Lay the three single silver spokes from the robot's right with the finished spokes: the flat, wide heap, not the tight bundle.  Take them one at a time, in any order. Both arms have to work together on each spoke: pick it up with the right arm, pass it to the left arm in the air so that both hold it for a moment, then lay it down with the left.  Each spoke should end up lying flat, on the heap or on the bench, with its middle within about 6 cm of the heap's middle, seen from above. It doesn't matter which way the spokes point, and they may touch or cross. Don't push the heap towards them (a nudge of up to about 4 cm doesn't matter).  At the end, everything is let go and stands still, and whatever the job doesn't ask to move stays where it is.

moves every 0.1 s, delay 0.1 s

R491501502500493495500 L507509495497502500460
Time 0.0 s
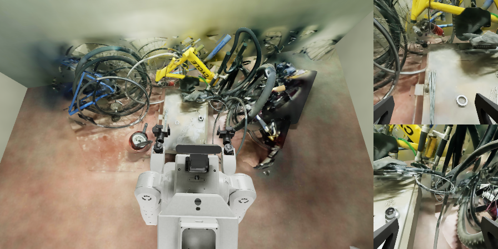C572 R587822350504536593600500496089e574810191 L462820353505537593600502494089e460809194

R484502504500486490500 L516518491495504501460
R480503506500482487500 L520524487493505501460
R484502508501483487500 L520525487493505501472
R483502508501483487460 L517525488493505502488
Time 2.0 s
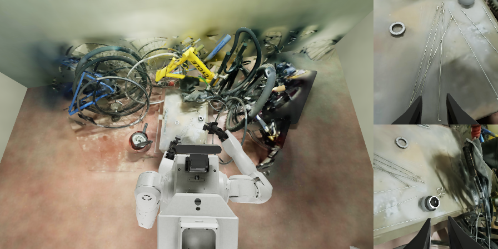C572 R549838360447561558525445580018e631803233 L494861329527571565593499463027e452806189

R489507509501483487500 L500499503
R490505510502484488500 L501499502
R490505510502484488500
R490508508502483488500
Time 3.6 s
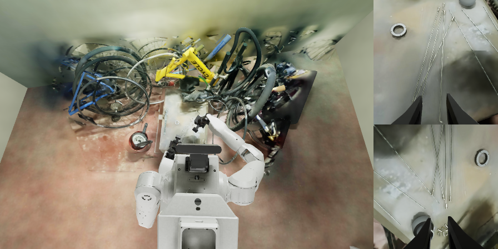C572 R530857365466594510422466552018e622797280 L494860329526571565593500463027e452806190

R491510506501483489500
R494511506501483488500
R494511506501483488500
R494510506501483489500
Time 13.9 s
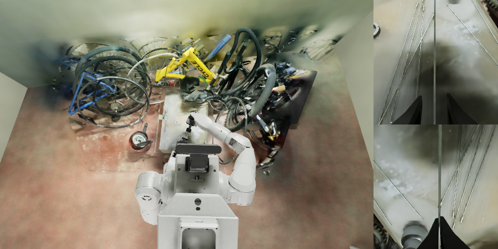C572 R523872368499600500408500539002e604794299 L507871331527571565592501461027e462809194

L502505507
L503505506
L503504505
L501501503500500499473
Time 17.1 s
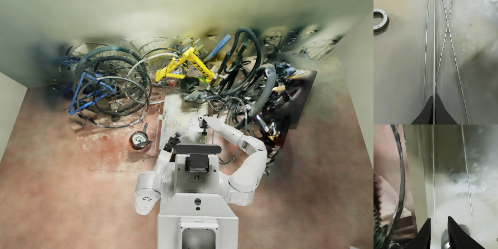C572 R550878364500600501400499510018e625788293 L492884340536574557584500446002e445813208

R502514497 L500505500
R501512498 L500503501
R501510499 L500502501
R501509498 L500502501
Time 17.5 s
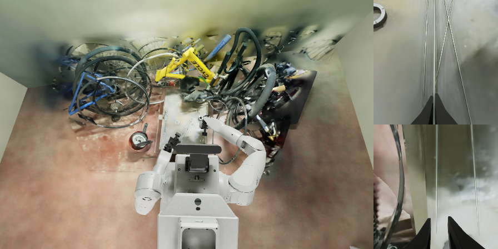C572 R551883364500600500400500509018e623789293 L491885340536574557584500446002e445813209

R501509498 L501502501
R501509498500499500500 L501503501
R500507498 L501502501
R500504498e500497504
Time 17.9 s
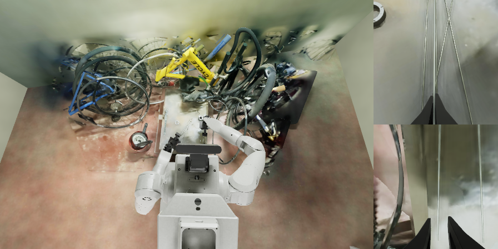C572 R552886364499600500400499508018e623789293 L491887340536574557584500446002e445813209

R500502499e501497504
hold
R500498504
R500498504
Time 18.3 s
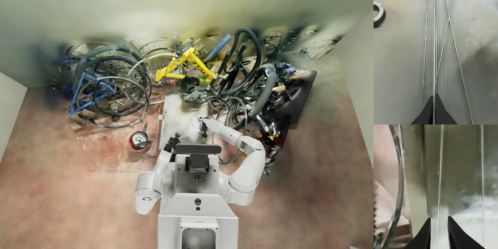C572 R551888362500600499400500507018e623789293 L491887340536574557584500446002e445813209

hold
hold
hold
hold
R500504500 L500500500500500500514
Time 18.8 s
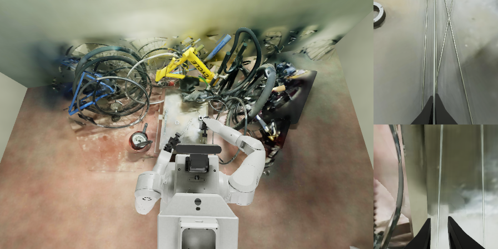C572 R552887362500600499400500507018e622789293 L491887340536574557584500446002e445813209

R500507500500499500500 L500500500500500500513
R500507499 L498485496500500500523
R499506498 L496471493500500500514
R499505498 L495463492500500500508
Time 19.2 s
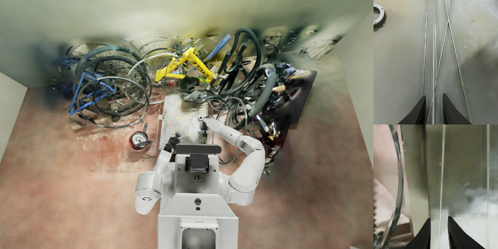C572 R552889363499600500400499507018e622789293 L492883340537574557584500446022e445813208

R499505498 L492466490
R499505498 L492465490
R499505498e499497504 L495465490
R499503498500499500495e500497504 L497480493
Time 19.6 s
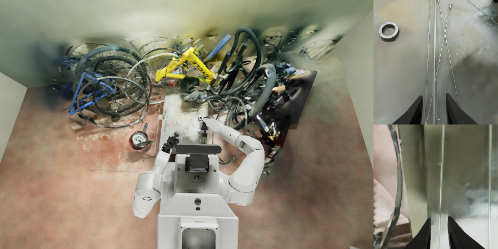C572 R552890364499600500400499507018e621789294 L490869337536574557584500446026e441810204

R500502498500499500495 L498494496
R501502498500500500493 L499501498
R500501498500500500495 L499502498
R500501498500500500495 L499502498
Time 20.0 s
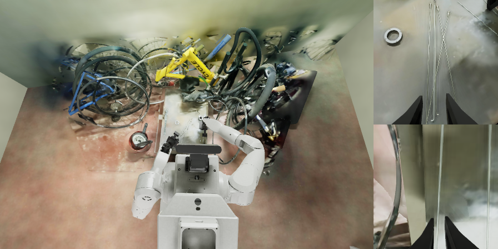C572 R551890364499600500400499506010e621788295 L490865337537573557584500446026e440810202

R500501498500500500495 L499501498
hold
hold
hold
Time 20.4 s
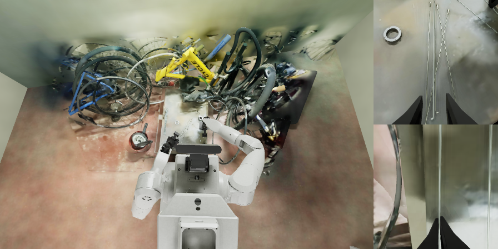C572 R552890364499600500400499506002e621788295 L490866336537574557584500446026e440809202

hold
R499486499 L506499497501498500500
R499471499 L512499494501497499500
R500464500 L516499492501496499500
R491468507500505500500 L520497492501496499500
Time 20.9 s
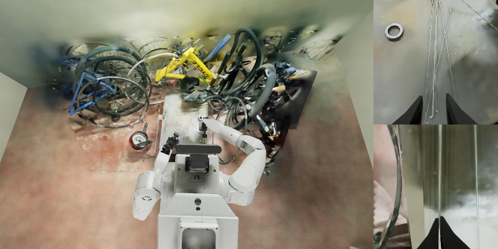C572 R550885361499600499400499505002e623788294 L490866335535574558586500448026e443809200

R479471512501509499500 L520496493502495499500
R473477509501508500500 L517497493501496499500
R463484506500508502500 L517498492501496499500
R464490506500510501500 L515497494502496500500
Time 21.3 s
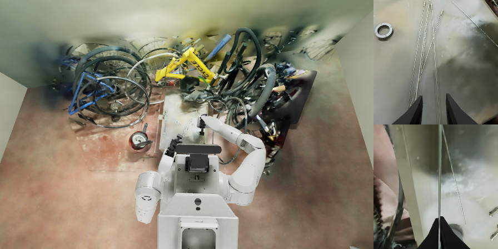C572 R544876364500600500401500517002e622787296 L497866331532573560588500453026e450809195

R467492508500510500500 L515497494502496499500
R476494504500506500500 L513497496
R480496503500505500500 L509497497501498500500
R484496504499505500500 L507497498501498500500
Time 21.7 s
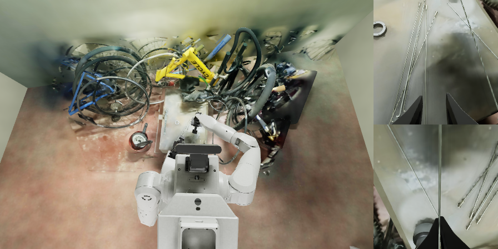C572 R533873366499600501404499528002e613789299 L502866329530572562590499457026e456808192

R485496504499505500500 L507497498501498500500
R485495504500504500500 L508497498501498499500e515498495
R487496503500503500500 L507497499e514498495
R489496502500503500500 L506497499
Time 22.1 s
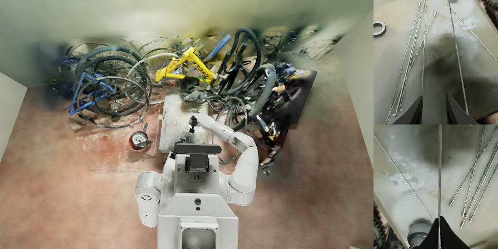C572 R528872368500600500406499534002e609791300 L504866327529572563591500459026e459807190

R493497502500503500500 L505497500501499500500
R493497502499503500500 L504497500
R492497502 L504497500501498500500
R492497502500502500500 L503497500
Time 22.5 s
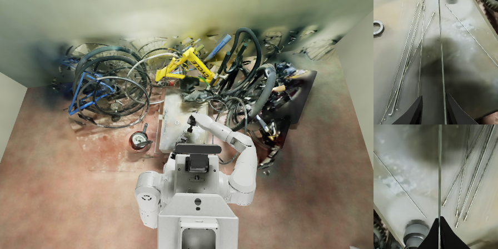C572 R525872368500600500407499538002e607791301 L505866327528572564592500460026e461807189

R495497502 L503497500
R499497502 L502498501
R501498501 L501498502
R501498501 L501497502
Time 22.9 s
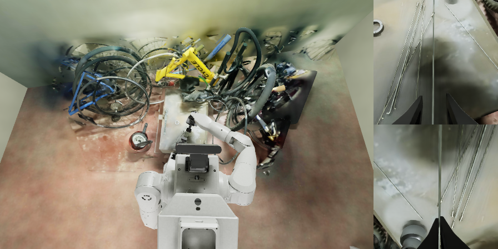C572 R523872368499600501408499539002e605792301 L506866326528572564592499461026e463806188

R501498501 L501498501
R501498502
hold
hold
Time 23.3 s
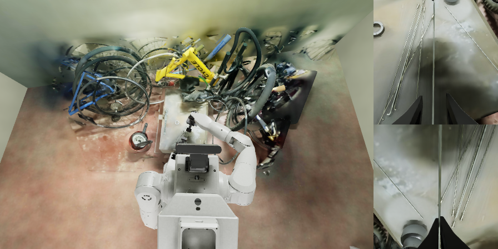C572 R524872369500600500408499539002e605792301 L506865327528571565592500461026e463806189

hold
L502506506
L503511510
L503514512
L502511511
L502507507
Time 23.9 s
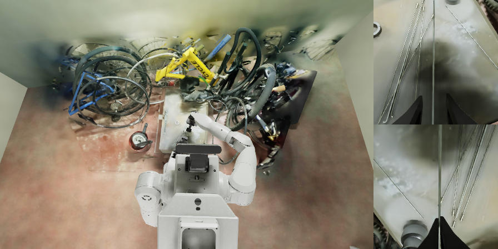C572 R524872368500600500408499539002e605792301 L507868330528571565592500461026e464808191

L502506505
L502507505
L502507505
L502507505e496504508
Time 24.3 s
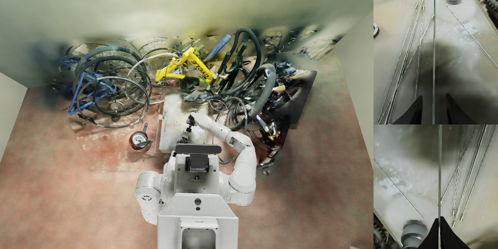C572 R524872368500600500408499539002e605792301 L508871332528571565592500461026e465809194

L502506505e495504508
L501506504
L499504502500501500474
L499502501500500500474
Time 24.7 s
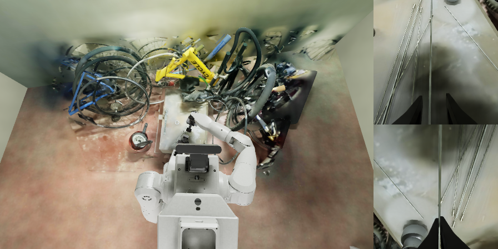C572 R524872368500600500408499539002e605792301 L509872333528571565592500461020e464810196

L498502500499500500487
L499502499
hold
L500502499
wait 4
R499500500500500500518
R499500500500500500518
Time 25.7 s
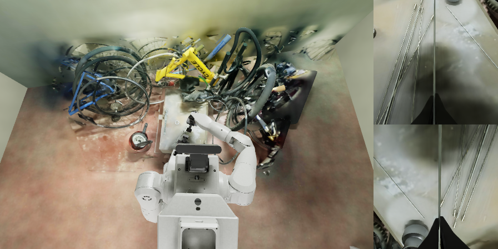C572 R524872368500600500408500539004e605792301 L509872334528571565592500461002e464810196

R500500500500500500513
hold
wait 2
R506496498500494500500 L496507502501501501499
R511491496500488500500 L493516503500503501499
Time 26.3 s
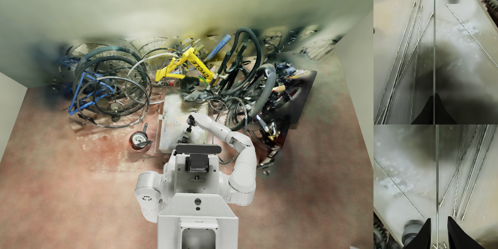C572 R524871368500600500408500538018e606791301 L509873333528571565592499461002e463810197

R518496497500484500500 L483518506499507501499
R524505499500483499500 L473514510498509501499
R525511498501483498500 L466510515499510502499
R523512496501483499500 L467509515499510503499
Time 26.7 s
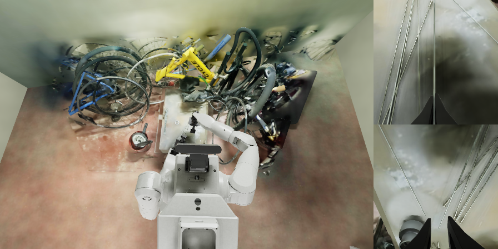C572 R529871367498600500401499517018e611789301 L503879335534573560588498452002e455812202

R522515495500482499500 L476511511499508502499
R522516497500482499500 L481513508500506501499
R515510500501490499500 L491509504
R510511502501496499500 L498506501
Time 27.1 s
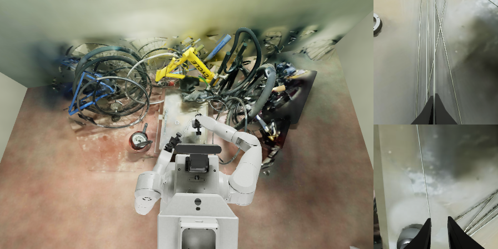C572 R535877364498600499400498493018e616787300 L493883340538574556582500443002e444813209

R505514501 L501504501
R504516500500498499500e497496506 L502504501
R501514498e497495508 L502503501
R501509501500498499500 L502502501
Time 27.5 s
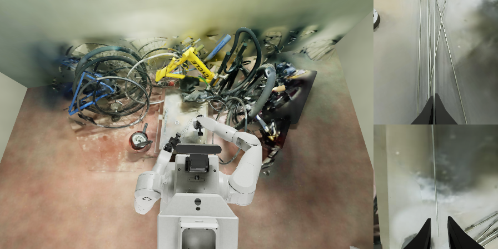C572 R538883363500600499401500490018e616786301 L493885340538574555582500443002e444813209

R500504505 L502502501
R501505504 L502502500
R502507501500498500500 L503502500
R502508500e499496506 L503501501
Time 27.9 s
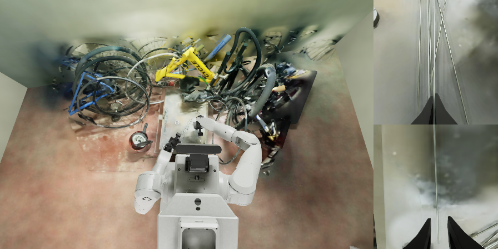C572 R538885364499600500401499490018e616786302 L493886340538574555582500443002e444813210

R502506499e499495506 L503501500
R501501502 L502500501
R499497505
R499498504
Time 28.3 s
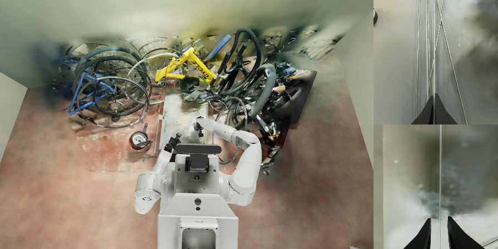C572 R539888363500600499401500487018e615785303 L493887339539574555582500443002e444813210

hold
hold
hold
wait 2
R499503500 L500500500500500500514
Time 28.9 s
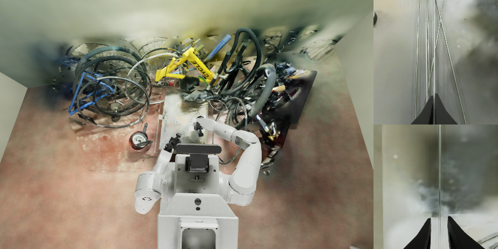C572 R539887364500600499401500487018e615785303 L493887340539574555582500443002e444813210

R499507500 L500500500500500500513
R500507499 L498486497500500500523
R500506499 L496471493500500500514
R500505499 L495463492500500500508
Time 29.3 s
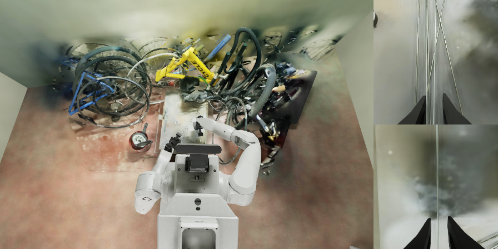C572 R538888365499600499401499488018e614785304 L494883340539574555582500443022e444813209

R501505499 L492466490
R500505498 L492466490
R501505497 L493466490
R501504497500499499495 L496479494
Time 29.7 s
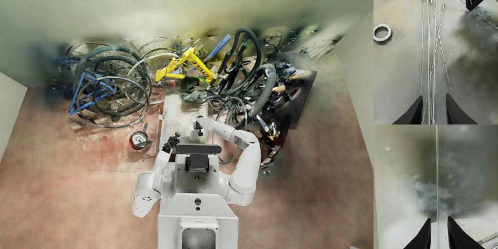C572 R538889365499600500401499488018e613785304 L492870337539574555582499443026e440810205

R501504497500499499495 L497494496
R501503498500500499493 L498501497
R501502498500500500495 L498501498
R501502497500500500495 L499501498
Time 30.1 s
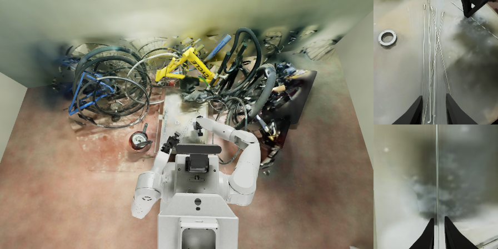C572 R538890365499600500401499488009e613786304 L492865336539573556582500443026e439810203

R502502498500500500495 L499501498
L499501499
hold
hold
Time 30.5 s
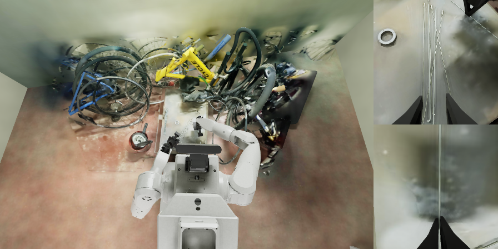C572 R538890365499600500401499488002e613786304 L491866336539574555582500443026e439809203

hold
R500485500500500500506 L504500498501498500500
R499471500 L508499495501497500500
R500463501500501500500 L512499493501496499500
R493464509501509500500 L516498493501495499500
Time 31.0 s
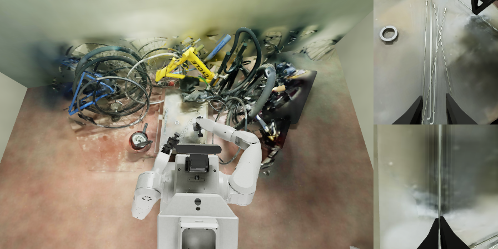C572 R537885362500600498401499487002e615785303 L492866335537574556584500445026e441809201

R487467512501515500500 L517497493501494499500
R488481506500510500500 L513497495501496499500
R484489502500510501500 L513498495501496499500
R483492504500515500500 L513498494502495500500
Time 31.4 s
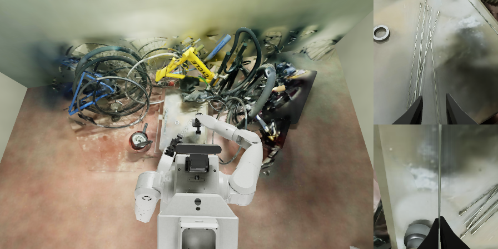C572 R535875366500600500400500503002e616783304 L497866332535573559587499450026e448809196

R487495502500510500500 L510498496501496500500
R486495502500508501500 L513498495501497499500
R487495503500511501500 L510498496501497499500
R488496504499512500500 L510497496501496499500
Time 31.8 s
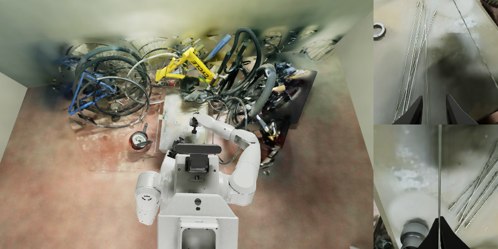C572 R530873367500600501402499519002e612785305 L501866329532572561589500454026e453808193

R492497502499506500500 L507497497
R491497501499505500500 L506498498501498500500
R492497502500506500500 L506497499501498500500
R491496502500507500500 L506498498501497500500e516498494
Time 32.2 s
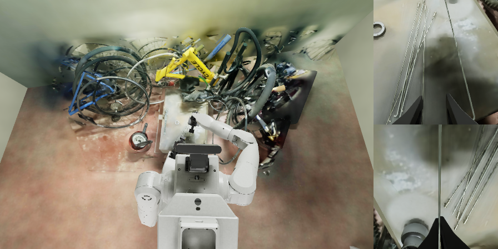C572 R527872368500600500404500529002e610786305 L503866328530572563591500458026e457807191

R491496502499507501500 L508498498e517497493
R491496501499507501500 L508498498501497499500
R494497502500505500500 L505498499
R497498501 L502498499
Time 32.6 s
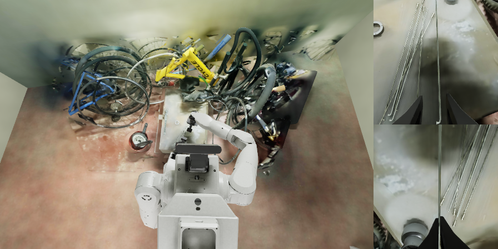C572 R524871369499600501408499538002e607787305 L506865327528571564592499461026e462807189

hold
L500498502
L500498502
L500499502
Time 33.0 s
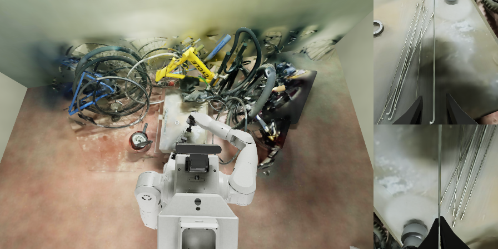C572 R524871369500600501408499539002e607788305 L506865327528571564592499461026e463806189

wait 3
L502505506
L504510510
L504513512
L504510511
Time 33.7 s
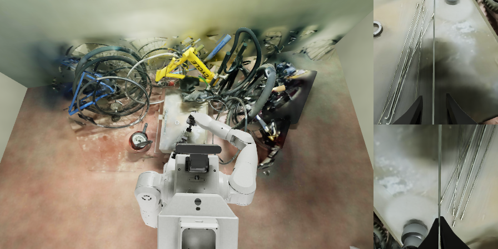C572 R524871369500600500408500539002e607788305 L507867329528571565592499461026e464807190

L502507508
L502506506
L502506505
L502506505
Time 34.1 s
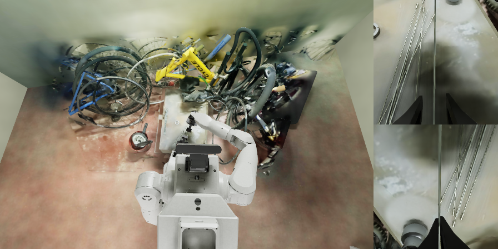C572 R524871369500600500408500539002e607788305 L508870332528571565592499461026e465809193

L503506506e495504508
L503506506e495504508
L502505504
L499503502500501501474
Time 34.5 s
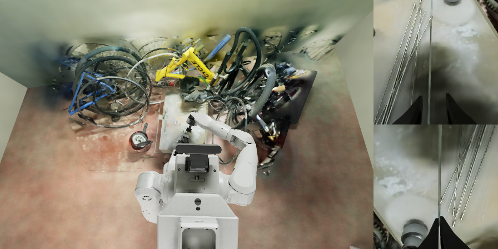C572 R524871369500600500408500539002e607788305 L510872333528571565592499461026e465810196

L498502500500501500474
L498502500500500500487
hold
hold
